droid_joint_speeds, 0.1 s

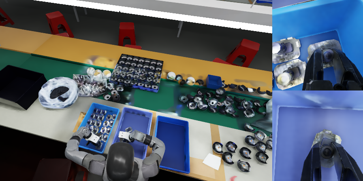R joints -56 -29 55 -16 34 71 27, 221 25 41, 1 48 -88, 100 -9 -4, 15. L joints -45 77 -68 30 -28 -47 -77, 184 216 43, -28 -51 -81, -89 46 1, 15. Camera -130 -46 1120, 62 0 -79, 5 -100 3

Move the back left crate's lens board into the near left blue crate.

[0.03, -0.01, 0.01, -0.02, -0.01, 0.00, -0.02, 1.00, -0.01, -0.01, 0.00, 0.01, 0.01, 0.01, 0.01, 1.00]
